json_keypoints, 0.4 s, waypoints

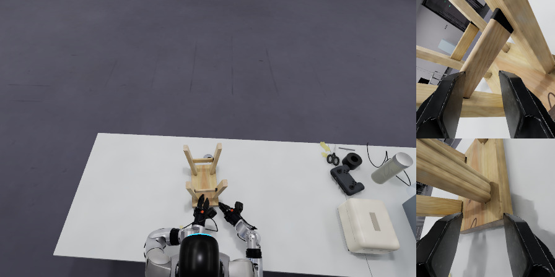R 311 -98 66, 77 50 -40, 2 -64 -76, 36. L 317 -11 134, 98 -17 -13, -21 -57 -79, 30. Camera -97 -5 1207, 57 -1 -82, 2 -100 3
{"right": {"points": [218.8, -158.0, 114.2, 310.3, -79.8, 87.7, 311.6, -116.0, 44.8]}, "left": {"points": [199.5, 9.8, 150.1, 311.4, -25.1, 114.3, 321.8, 3.5, 154.1]}}

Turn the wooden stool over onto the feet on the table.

{"right": {"points": [214.0, -163.5, 116.7, 316.8, -93.6, 110.2, 308.5, -118.5, 49.3]}, "left": {"points": [200.4, 5.8, 131.4, 317.4, -22.9, 104.1, 320.3, -3.4, 159.4]}}
